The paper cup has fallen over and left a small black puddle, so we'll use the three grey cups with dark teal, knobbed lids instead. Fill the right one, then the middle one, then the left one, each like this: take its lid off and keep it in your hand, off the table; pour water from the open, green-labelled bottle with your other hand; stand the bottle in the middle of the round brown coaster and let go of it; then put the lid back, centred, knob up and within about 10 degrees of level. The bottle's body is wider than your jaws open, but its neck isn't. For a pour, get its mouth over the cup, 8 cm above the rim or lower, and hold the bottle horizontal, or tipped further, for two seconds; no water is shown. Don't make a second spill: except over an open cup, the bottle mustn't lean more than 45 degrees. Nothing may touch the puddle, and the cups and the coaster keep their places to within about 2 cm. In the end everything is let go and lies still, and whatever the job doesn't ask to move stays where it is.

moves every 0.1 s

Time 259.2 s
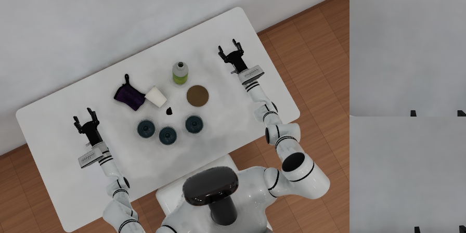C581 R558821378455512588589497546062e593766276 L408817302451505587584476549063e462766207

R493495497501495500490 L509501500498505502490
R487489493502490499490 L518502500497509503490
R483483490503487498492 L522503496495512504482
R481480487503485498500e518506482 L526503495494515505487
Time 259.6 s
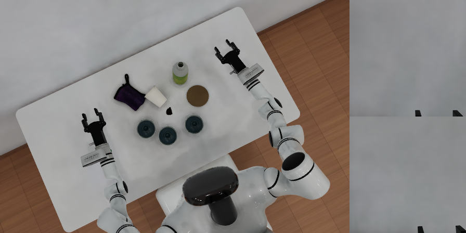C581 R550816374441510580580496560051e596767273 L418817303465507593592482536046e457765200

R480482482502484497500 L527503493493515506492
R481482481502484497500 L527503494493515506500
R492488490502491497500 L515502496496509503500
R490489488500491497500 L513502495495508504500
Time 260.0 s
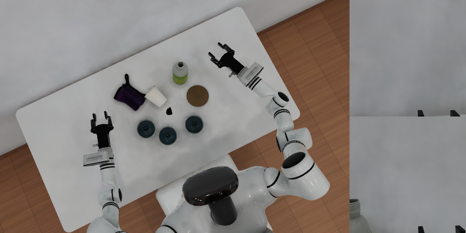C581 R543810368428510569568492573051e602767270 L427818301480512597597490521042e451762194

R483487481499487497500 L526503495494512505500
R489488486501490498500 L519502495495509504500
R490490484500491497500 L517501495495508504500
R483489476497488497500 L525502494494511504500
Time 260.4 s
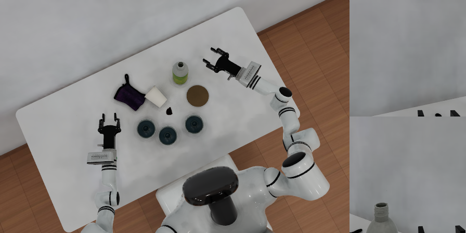C581 R535806359417515553553493585051e608766269 L438818300495520598600498505042e445758189

R487488481499490497500 L520502494495510504500
R489490481498491497500 L519501494495509504500
R485491475496490497500 L525501495494511504500
R487491477497490497500 L524501495494510504500
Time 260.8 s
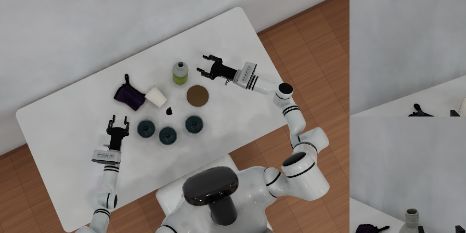C581 R528801349410520539540496592051e614764268 L448819298509528596599503490042e440753187

R490493479497492497500 L524500494494510505500
R489493476496492498500 L532500493492513505500
R493495483497494499500 L522500495494510504500
R499498495 L521499495495509504500
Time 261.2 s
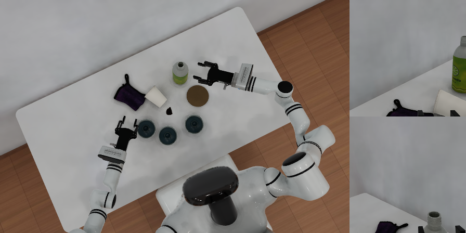C581 R525799341408524530531500595051e618761269 L459819296521537591597507475042e435748186

L530501491493511505500
L526500494494509504500
L523500493494509504500
L530500491493511504500
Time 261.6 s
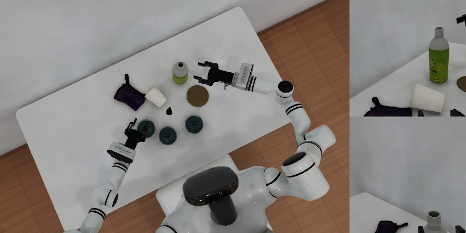C581 R525799341408524530531500595051e618761269 L469820293529546584592509463042e432744187

L526499493494509503500
L526500493494509504500
L530499491492511504500
L528498493493509503500
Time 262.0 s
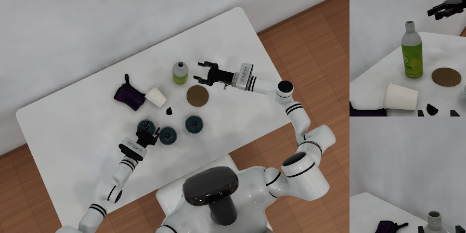C581 R525799341407524530531500595051e618761269 L483820289539557573585509447042e430740191

L526498493494509503500
L533500489493511503500
L530498491493510503500
L528498492493508503500
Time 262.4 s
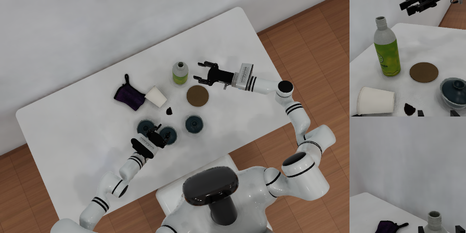C581 R525799341407524530530500595051e618761269 L494820285545566560577506436042e429739197

L528498492494508502500
L527498492495508502500
L521498494496506502500
L517498496497505501500
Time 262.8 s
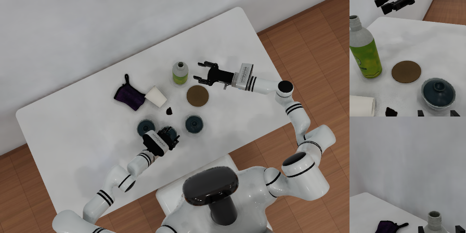C581 R525799341407524529530500595051e618761269 L504819282548571551570504429042e430739203

L514499496497504500500
L511499496497503500500
L510499497498503501500
L509499497498503501500
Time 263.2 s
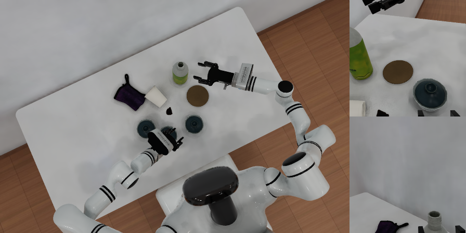C581 R525799341407524529530500595051e618761269 L507819280550573546567501426042e431738207

L509499498
L509499497498502500500
L508499497498503500500
L505499499
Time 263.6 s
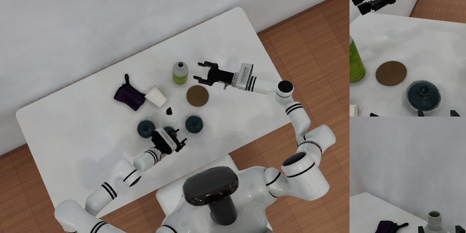C581 R525799341407524529530500595051e618761269 L511819279551574543565500424042e431737210

hold
hold
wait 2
L510507509
L520513519
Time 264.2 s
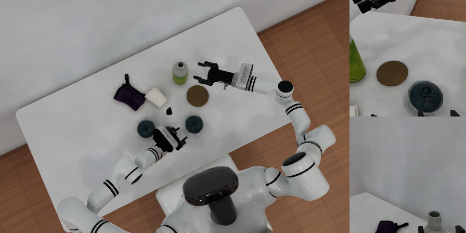C581 R525799341407524529530500595051e618761269 L512821282550575543565500424042e433738213

L519508513
L518510512
L516516515
L519515514
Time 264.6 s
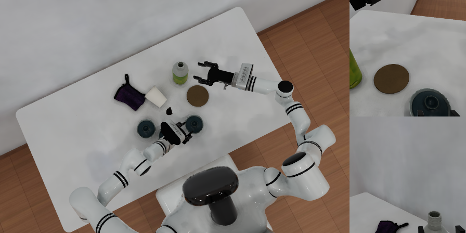C581 R525799341407524529530500595051e618761269 L518827288551575543565500424042e439744219

L517511511
L513510508
L511509506
L509507505
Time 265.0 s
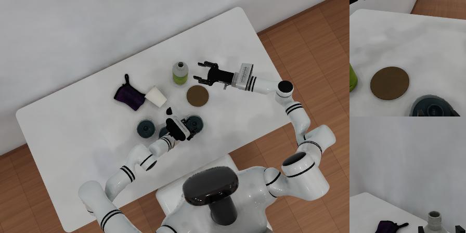C581 R525799341407524529530500595051e618761269 L522831292551575543565500424042e444747223

L508505504
L507505503e507507500
L505503501e505506498
L504504500
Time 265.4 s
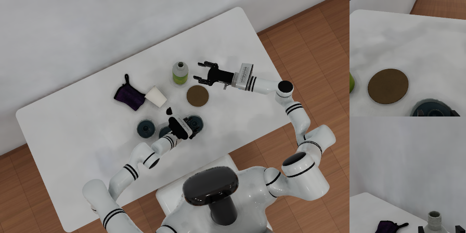C581 R525799341407524529530500595051e618761269 L524833293551574543564500423042e447748224

L503505502
L505505503
L505503502
L503501500500500500493
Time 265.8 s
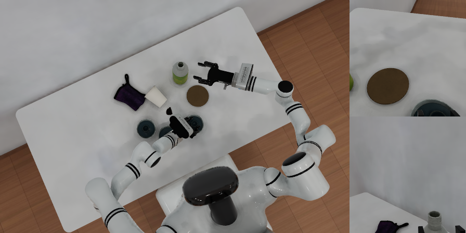C581 R525799341407524529530500595051e618761269 L525835294551575543565500424041e448749224

L501500500500500500493
L501500499500500500486
L501500499500500499486
L501500499500500499486
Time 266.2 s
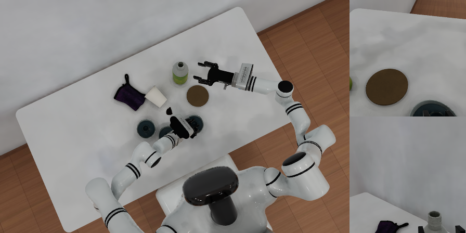C581 R525799341407524529530500595051e618761269 L526834294551574543564500423026e448749224

L499500500500499500486
L499500500500499500493
L501500499500500500493
L501500500500500500493
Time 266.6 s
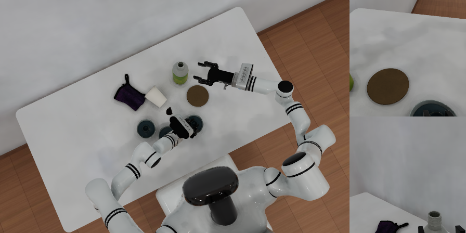C581 R525799341407524529530500595051e618761269 L525834294551574543565500424026e448750224

hold
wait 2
R489506506 L499492499500500500490
R479511513 L499483499
R471511515 L491475494
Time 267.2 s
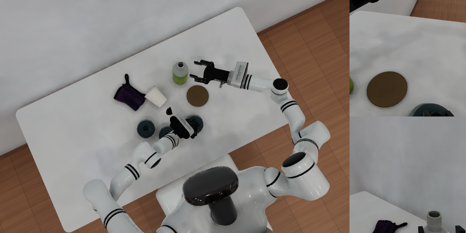C581 R520802344408525529530500595051e613762273 L526830293552574543565499424026e446748223

R468509514 L484473488
R475505509 L483482491
R482503506 L480491489
R488503505 L479494485
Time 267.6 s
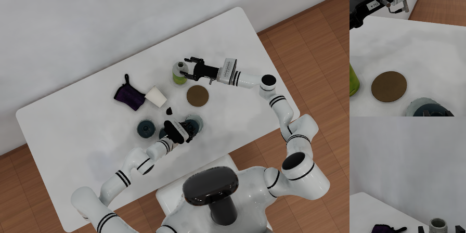C581 R511805347407524529530500595051e605763278 L520823288551574543564500424026e439744218

R489502504 L479497485
R492502504 L483498488
R495501503 L491498493
R497501501 L492499494
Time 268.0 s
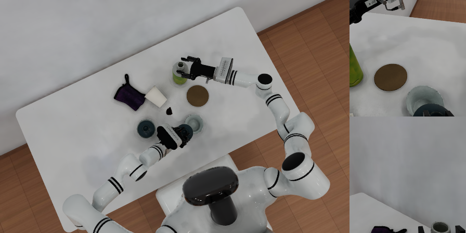C581 R508805348407524529530500595051e602762279 L515822283551574543565500424026e435742213

R497501502 L492500494
R497501502 L491501494
R497500502 L493500495
R498501502 L494500495
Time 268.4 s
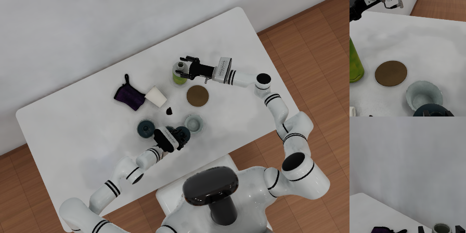C581 R507806349407524529530500595051e602762280 L512822281551574543565500424026e433740211

R498501502 L494500495
R498501501 L494499495
R498500501 L495499496
R499500501500501500490 L497500498
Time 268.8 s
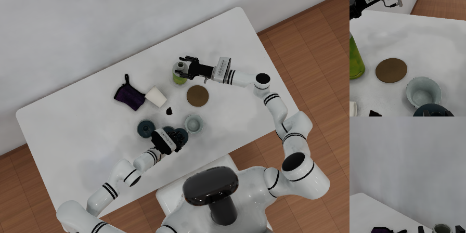C581 R506806349407524529530500595051e601762280 L510822279551574543565500424026e432739209

R499500501500501500490
R500501500500500500481
R501502500500500500481
R500500500500500500481
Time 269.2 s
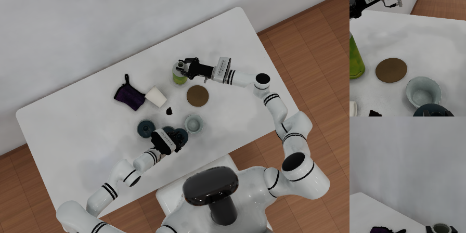C581 R506806349408524529530500595027e601762280 L510822279551574543565500424026e432739209

R499499500500500500482
R499499500500500500482
R500500500500500500490
R500500500500500500490
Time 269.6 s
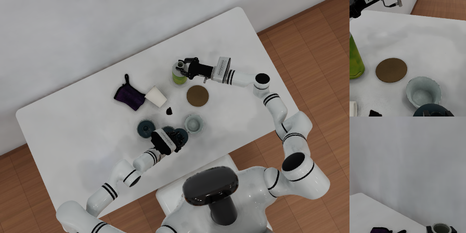C581 R506806349408524529530500595026e601763280 L510822279551574543565500424026e432739209

R500500500500500500490
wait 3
R502490496501500500490
R503480492502500499490
R508483481506499498490
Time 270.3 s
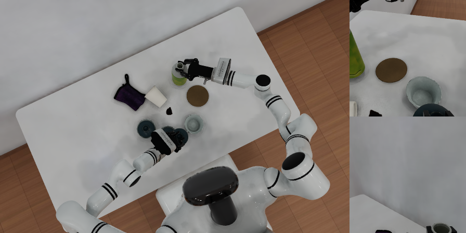C581 R506801346407524529529498596026e606763276 L510822279551574543565500424026e432739209

R513491473509498497490
R513497469508497497490
R513497470509498497490
R513499468509498496490
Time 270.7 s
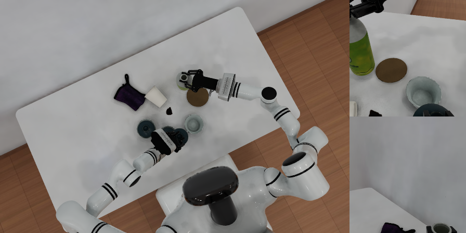C581 R510799332407524528525484596026e615764266 L510822279551574543565500424026e432739209

R513501467509497496490
R510500481506498498490
R509502480506499498490
R509502471510497497490
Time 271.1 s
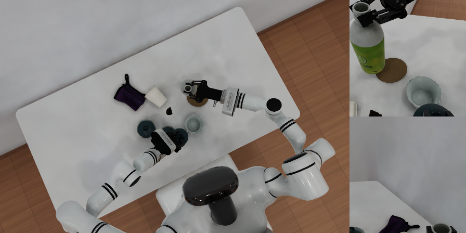C581 R514799322407525527520471594026e619764256 L510822279551574543565500424026e432739209

R511504465510496496490
R512505466511497496490
R511506466512496496490
R508505473508497497490
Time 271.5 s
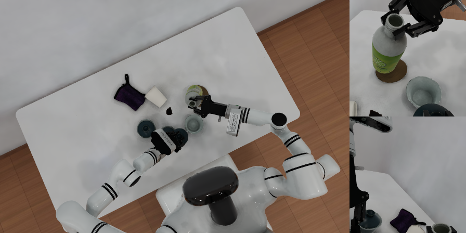C581 R518801308407526526512455588026e622764243 L510822279551574543565500424026e432739209

R508507474510497496490
R509510470515495495490
R508513473515494495490
R507513480515495495490
